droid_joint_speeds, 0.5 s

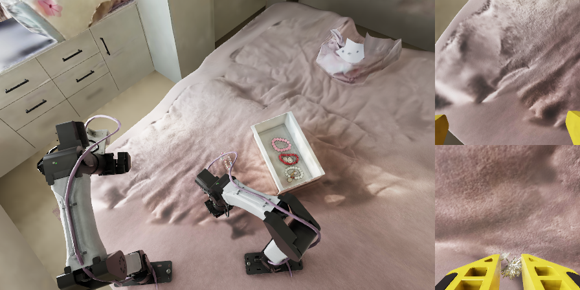R joints 42 87 52 -50 0 15, 193 -56 45, 6 5 -100, 46 -89 -2, 16. L joints 14 78 101 -84 6 12, 280 281 306, 48 1 -88, 1 -100 -1, 94. Camera -117 -39 979, 54 -3 -84, -8 -100 -2

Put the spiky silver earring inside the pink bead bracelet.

[-0.39, -0.56, -0.16, 0.13, 0.00, -0.12, 0.86, 0.00, 0.00, 0.00, 0.00, 0.00, 0.00, 0.00]
